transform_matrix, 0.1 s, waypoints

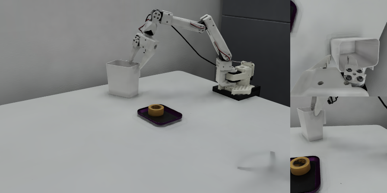R 259 -154 108, 29 -18 -94, 38 -88 28, 31. Camera 738 603 340, -52 -77 -35, -83 56 0
matrix: 0.880 0.376 0.291 0.259 0.436 -0.883 -0.177 -0.154 0.190 0.282 -0.940 0.108; gripper: 0.031

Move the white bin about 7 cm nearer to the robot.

matrix: 0.888 0.373 0.269 0.262 0.424 -0.890 -0.165 -0.158 0.178 0.260 -0.949 0.097; gripper: 0.007
